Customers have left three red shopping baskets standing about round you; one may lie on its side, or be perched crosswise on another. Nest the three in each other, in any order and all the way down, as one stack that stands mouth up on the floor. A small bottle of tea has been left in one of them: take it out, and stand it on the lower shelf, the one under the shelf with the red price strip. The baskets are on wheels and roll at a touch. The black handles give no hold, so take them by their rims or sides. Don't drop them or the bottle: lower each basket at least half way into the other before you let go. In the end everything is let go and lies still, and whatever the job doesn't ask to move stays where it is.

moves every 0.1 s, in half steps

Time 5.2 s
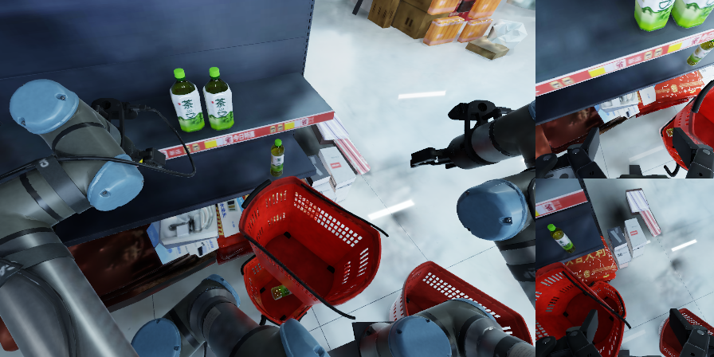C551 R610623362499588548600502499087 L425626358499589546600500503087

R488514508494494500500
R477528515490486499500
R453556534480470499500
R438574542476460498500
R418598553470450495500
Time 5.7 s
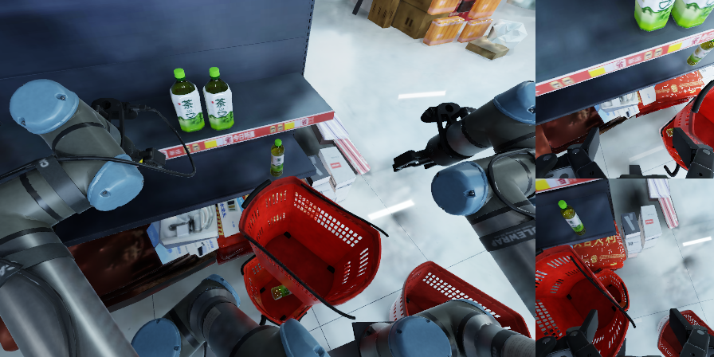C551 R601634368492593536598502518087 L425626358499589546600500503087

R409606551471444494500
R402614551475440492500
R401616545479438490500
R404620542483438489500
R407622542482438487500
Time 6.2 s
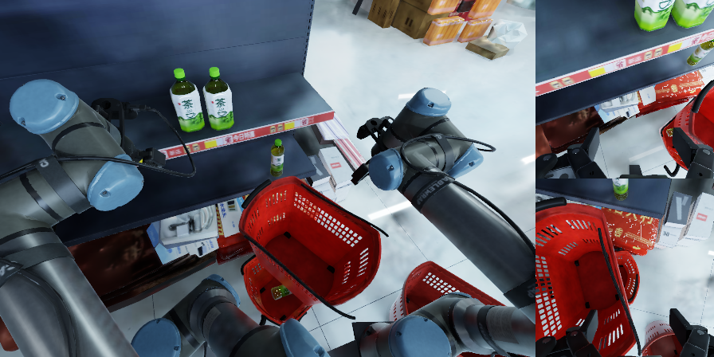C551 R580660379488598513579502561087 L425626358499589546600500503087

R408620543483438486500
R406620546485438484500
R419618539489448485500
R434620531492458488500
R463598516495476493500
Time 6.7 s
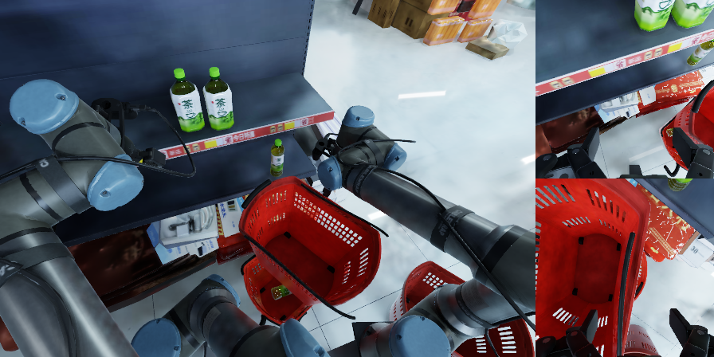C551 R562686387496600500549502587087 L425626358499589546600500503087

R481578507497488497500
R496540502
R497518500
hold
hold
R508516488498510499500
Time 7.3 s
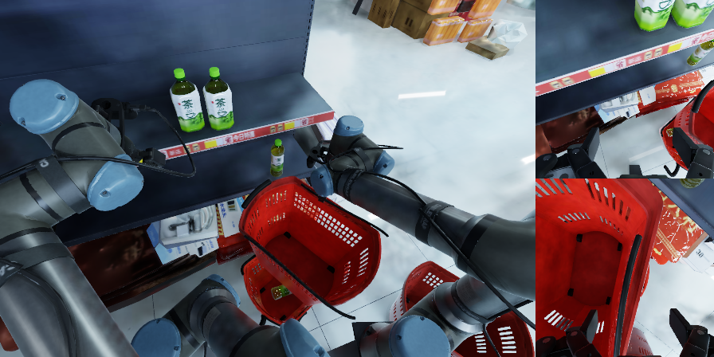C551 R560694388496600499547503588087 L425626358499589546600500503087

R518532479498520499500
R527556468498530499473
R530568468500534500473
R523576473500526500466
R514574483500518500481
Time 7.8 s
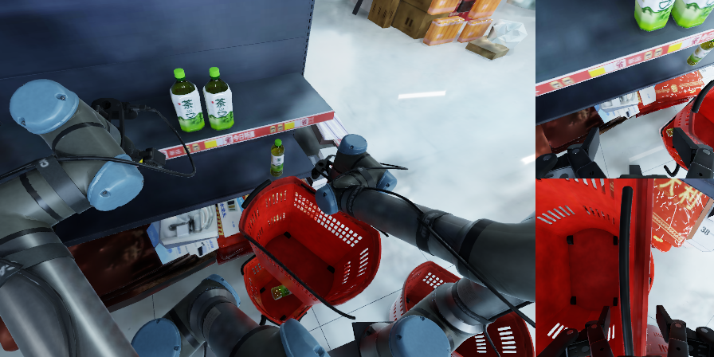C551 R565707382497600499564503577056 L425626358499589546600500503087

R506560492498506499492
R503546497
R501524498500500500460
R500514500500500500460
R500504500500500500460
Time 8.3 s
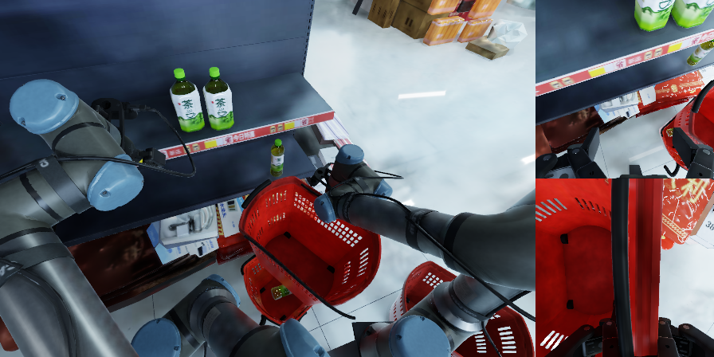C551 R566715381497600498565503576027 L425626358499589546600500503087

R500502500500500500465
R500500500500500500481
R500500500500500500489
R502500501501500498489
R502480501501500498490
R502462501
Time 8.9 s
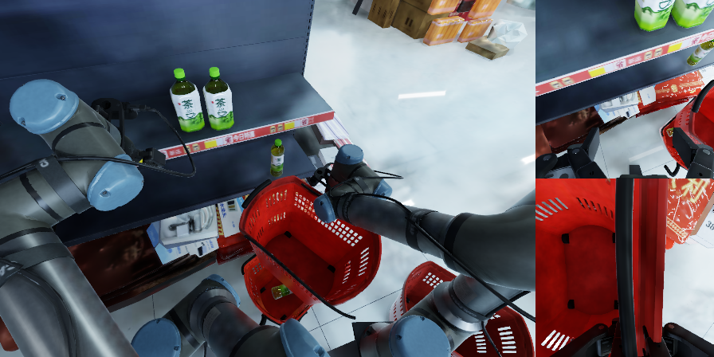C551 R566714380497600498565503576009 L425626358499589546600500503087

R500434503
R499418504502502501493
R500408503502502501494
R500410500502502501493
R516424490502512501491
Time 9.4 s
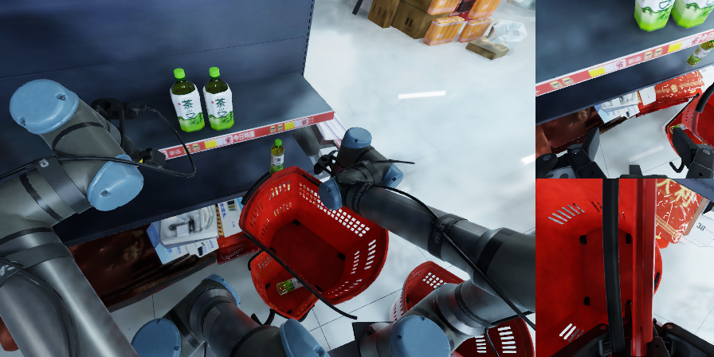C551 R567697380498600498566503575007 L425626358499589546600500503087

R534438482502522501493
R568458463500542500493
R585470452500552500493
R608484437500566500493
R614488434502568501493
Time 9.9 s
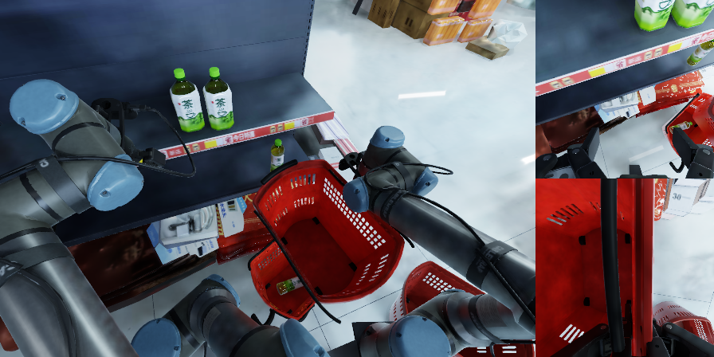C551 R584689370498600499589502546007 L425626358499589546600500503087

R622494428502574501493
R619494428502574501493
R620496426500576500493
R619496428500574500493
R620494426501574498493
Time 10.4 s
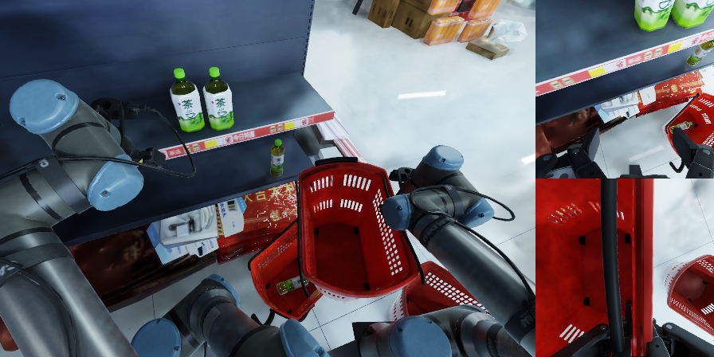C551 R612688353498600501599502489007 L425626358499589546600500503087

R620494426501574498493
R619492425500576497493
R619494425498576499493
R617494424498578499493
R619496422500578500493
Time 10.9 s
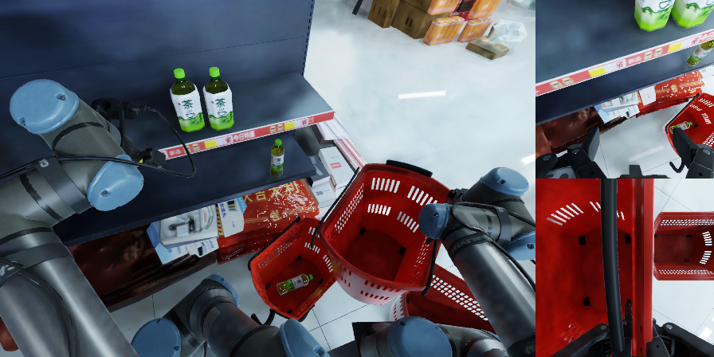C551 R639688336500600500576500435007 L425626358499589546600500503087

R617496421500578497493
R617496421500578497493
R617496424498578499493
R619496425500578500493
R619496422500576500493
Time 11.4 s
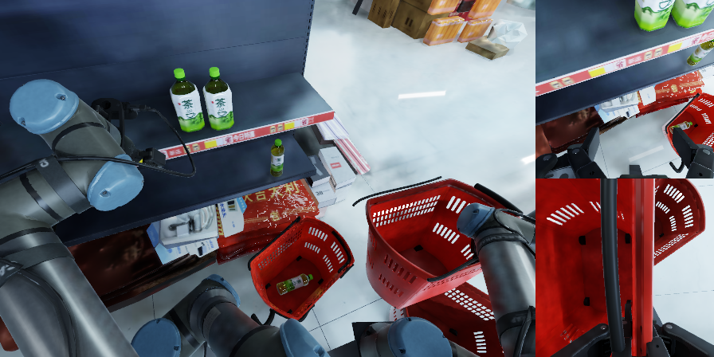C551 R666688317501600498524498403007 L425626358499589546600500503087

R617496421500576500493
R617494421498576499493
R619494422498578499493
R613496426498574499493
R608498429500570500493
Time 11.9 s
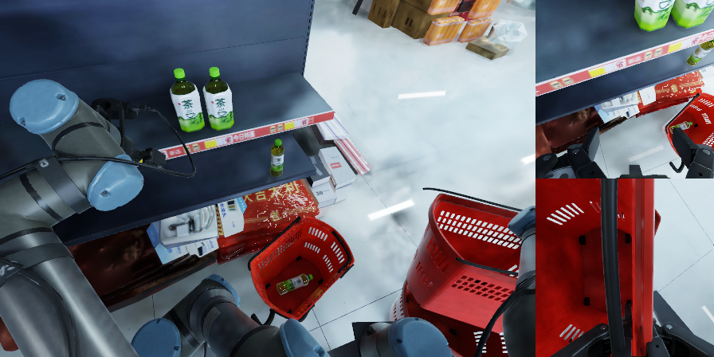C551 R691688298499600496465496407007 L425626358499589546600500503087

R589502442500556500493
R576506451501548498493
R550512469501530498493
R537518479501522498493
R518510494501508498493
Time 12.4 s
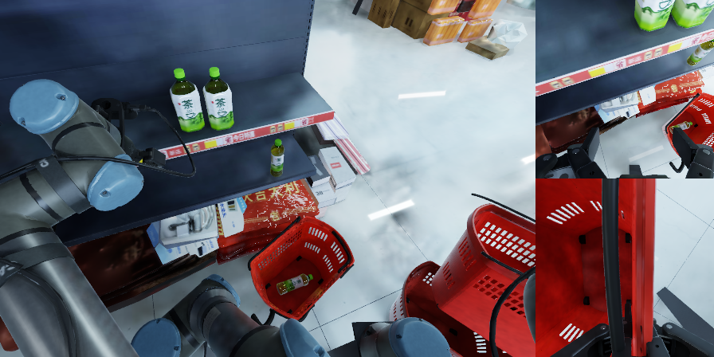C551 R704691289497600496439496421007 L425626358499589546600500503087

R510504498
R503496503
R503496503
R503496503
R503494503
R503496503
R502496501
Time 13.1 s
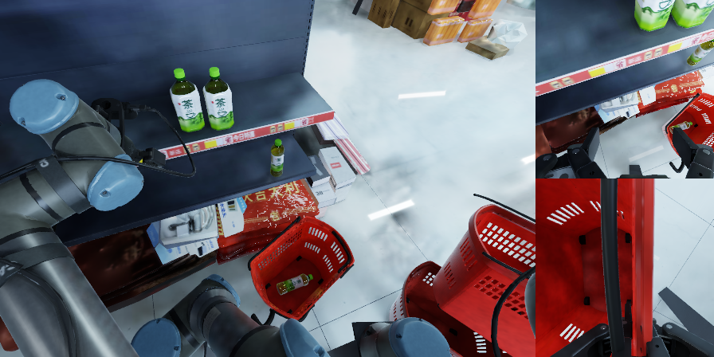C551 R704691289498600497439496421007 L425626358499589546600500503087

hold
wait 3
R500518497
R500536497
R497570495
R494590495
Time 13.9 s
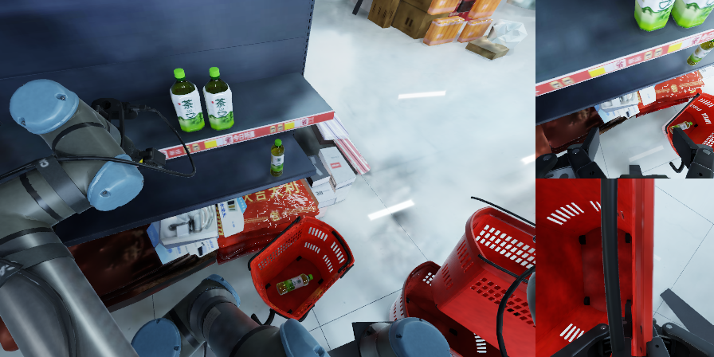C551 R705698289499600497438497421007 L425626358499589546600500503087

R491610489
R490618487
R487622484501500498493
R487622484
R483620480504500498493
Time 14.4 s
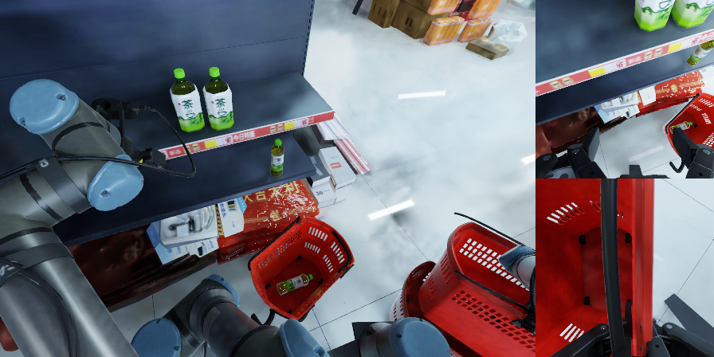C551 R703724287500600498438499421007 L425626358499589546600500503087

R481620476504500498493
R478620473505500497493
R481618476507500495493
R480620475507500495493
R478620476507500495493
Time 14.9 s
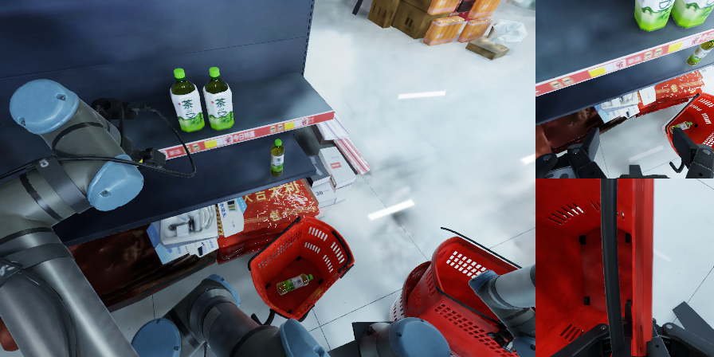C551 R699751282504600504438505421007 L425626358499589546600500503087

R480610478507500495493
R480598480507500495493
R486582483505500497493
R485574484504500498493
R488568487505500497493
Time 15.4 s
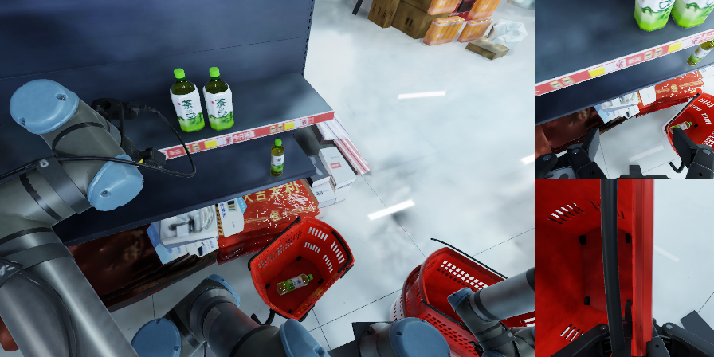C551 R696771278507599508439511422007 L425626358499589546600500503087

R488568490505500497493
R489570491504500498493
R489570491504500498493
R494558492
R492546494
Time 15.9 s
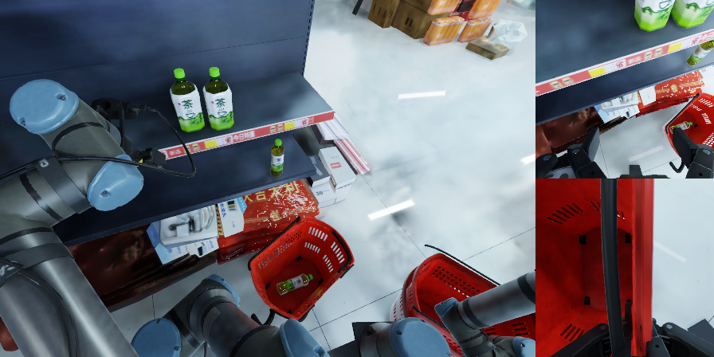C551 R695785276510599512439515422007 L425626358499589546600500503087

R495526496500500500535
R494516498500500500535
R497504497500500500535
R493504496500500503523
R493504496500498503511
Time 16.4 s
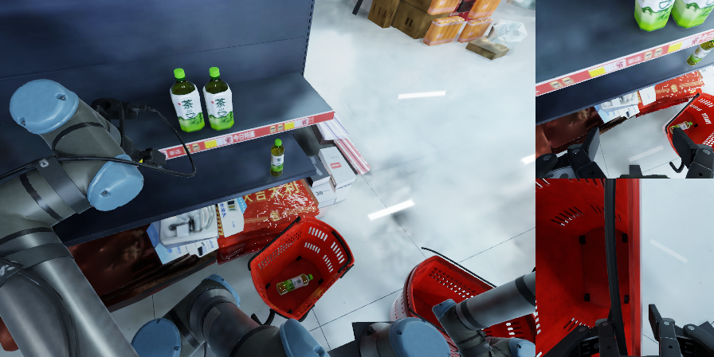C551 R695787276510599512439516422042 L425626358499589546600500503087

R494504498
R495502496
R494502498
R494502498
hold
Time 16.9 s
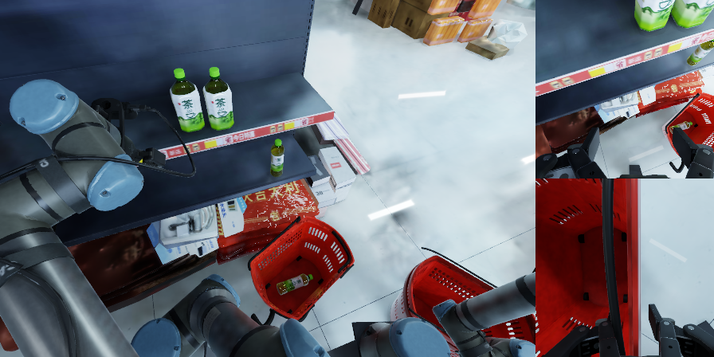C551 R695787276510599512439516422042 L425626358499589546600500503087

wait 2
R495474496 L512520502497504500500
R494444492 L525540505493508502500
R495422490 L550582509486514501500
R496424492 L565606510482518503500
R498452496 L579630512479524503500
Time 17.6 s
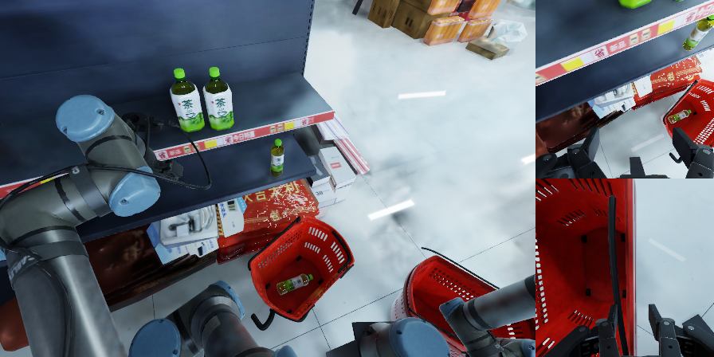C551 R693775274509599512439515422042 L435640360502593538600501494087

R500478497 L581632513478526505500
L583636513478526505500
L585636512478524507500
L587638509481524507500
L586636507482524509500
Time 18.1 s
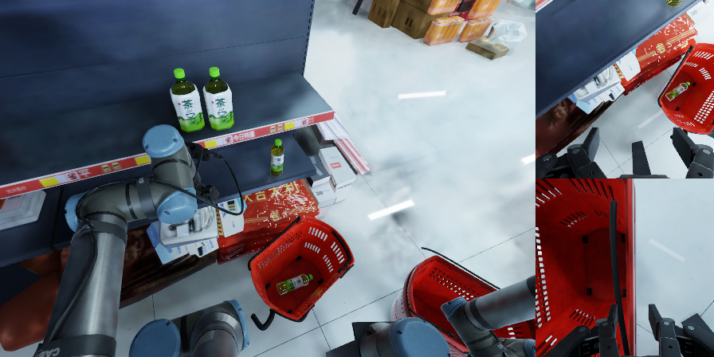C551 R693774274509599512440515422042 L454671363503598521596503474087

L585636504484524507500
L587634503482522509500
L588634501485522508500
L588634501487522510500
L588636499488524508500
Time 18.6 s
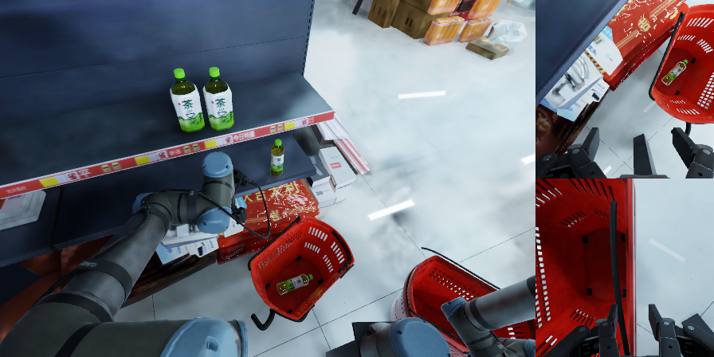C551 R693774274509599512439515422042 L474702364499600510590505456087

L589636497488522508500
L589634497489522507500
L589634497491522508500
L586634497491522508500
L586634497491522508500
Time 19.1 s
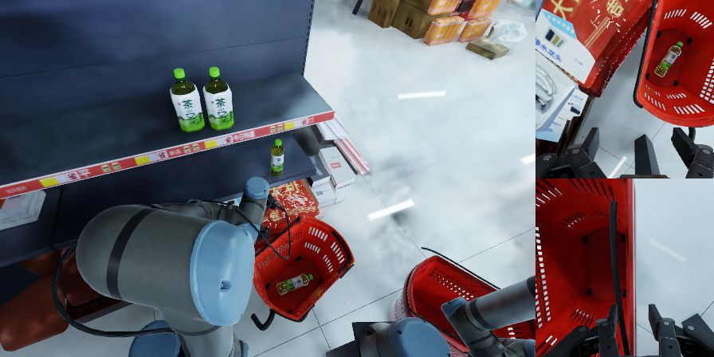C551 R693774274510599512439515422042 L494732363494600502580506440087

L585636499491522508500
L585636499492522509500
L584636500494522508500
L584636500494522508500
L584636500494522508500
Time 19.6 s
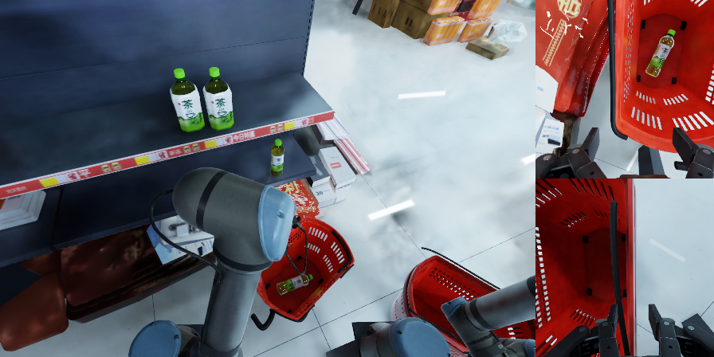C551 R693774274510599512439515422042 L513763363488599498568507427087

L585636499495522509500
L584634497495522509500
L585636496495522509500
L588634496495522509500
L587636493495522509500
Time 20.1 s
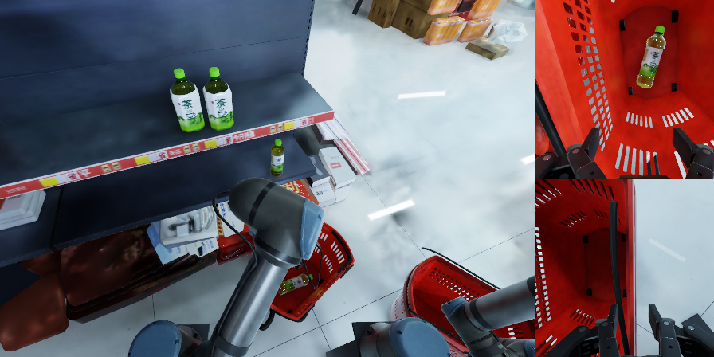C551 R693774274510599512439515422042 L533794363481598497554508416087

L587634493496522507500
L585636493496522507500
L580638492499522507500
L573642491498520509500
L556644490498518506500
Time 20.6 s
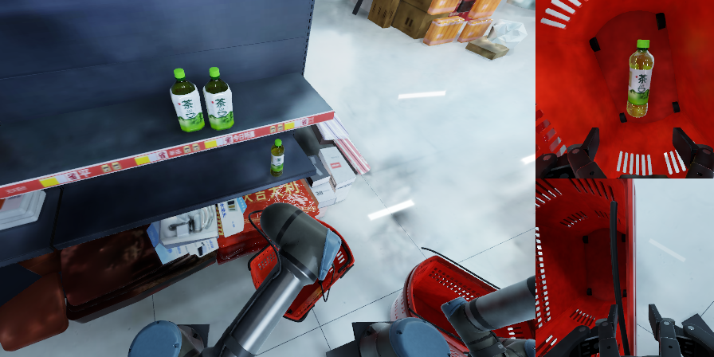C551 R693774274510599512440515422042 L551825361474597499539509408087

L542642491498514506500
L516614493499508502500
L503584497500504503500
L493540496
L497518500
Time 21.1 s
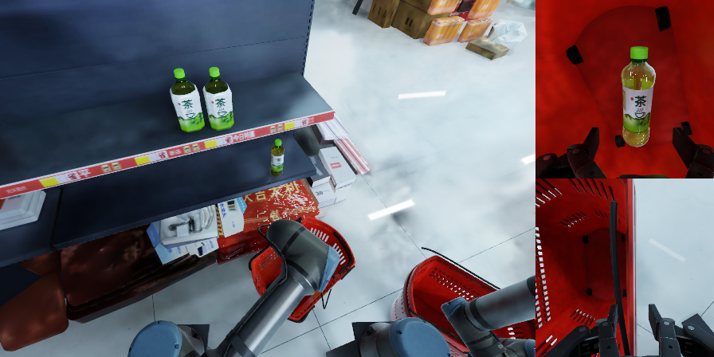C551 R693774274510599512440515422042 L555845360472596499534509406087

hold
hold
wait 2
L498522496
L498542493
L495568490
